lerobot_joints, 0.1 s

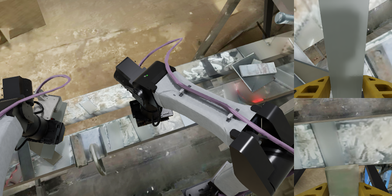R joints 25 92 66 -63 -1 31, 251 -110 90, 1 2 -100, -11 -99 -2, 31. L joints -9 99 69 -55 4 22, 318 171 71, 8 -8 -99, -51 -86 3, 35. Camera 39 -17 804, 36 -14 -92, -36 -93 0
{"right_j1.pos": 25.4, "right_j2.pos": 92.0, "right_j3.pos": 66.1, "right_j4.pos": -63.3, "right_j5.pos": -0.5, "right_j6.pos": 31.4, "right_grip.pos": 33, "left_j1.pos": -8.6, "left_j2.pos": 98.7, "left_j3.pos": 68.6, "left_j4.pos": -54.6, "left_j5.pos": 4.0, "left_j6.pos": 21.6, "left_grip.pos": 38}

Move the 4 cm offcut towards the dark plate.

{"right_j1.pos": 18.8, "right_j2.pos": 89.3, "right_j3.pos": 61.7, "right_j4.pos": -63.4, "right_j5.pos": -0.1, "right_j6.pos": 22.7, "right_grip.pos": 0, "left_j1.pos": -16.9, "left_j2.pos": 97.4, "left_j3.pos": 69.6, "left_j4.pos": -54.5, "left_j5.pos": 0.9, "left_j6.pos": 6.0, "left_grip.pos": 0}
